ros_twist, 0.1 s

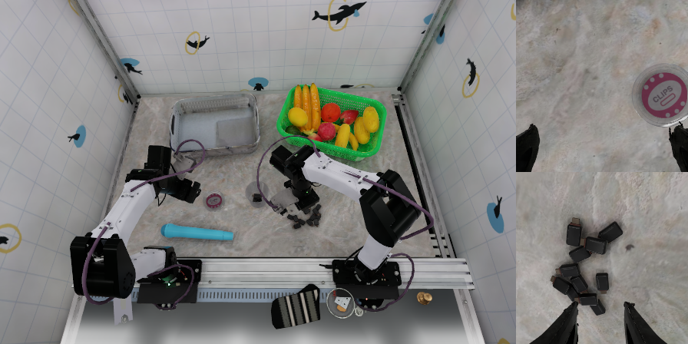R 198 -114 84, -6 -6 -100, 87 48 -8, 31. L 255 264 98, 37 -17 -91, -41 -91 0, 92. Camera -176 -29 971, 48 5 -87, 2 -100 -5

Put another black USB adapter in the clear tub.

right_twist: {linear: {x: -0.024, y: -0.041, z: -0.118}, angular: {x: -0.02, y: 0.06, z: 0.30}}
right_gripper: {position: 0.032}
left_twist: {linear: {x: 0.000, y: 0.000, z: 0.000}, angular: {x: 0.00, y: 0.00, z: 0.00}}
left_gripper: {position: 0.092}
